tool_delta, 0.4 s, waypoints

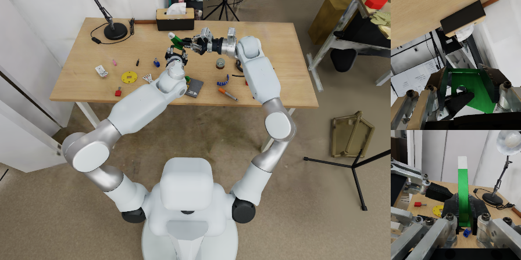R -61 616 772, -97 9 24, 22 -21 95, 12. L -72 649 774, 2 27 96, -94 -33 11, 40. Camera 877, 1 88 48, 100 -1 0

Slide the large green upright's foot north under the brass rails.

R500500500500500500488 L500500500500500500491
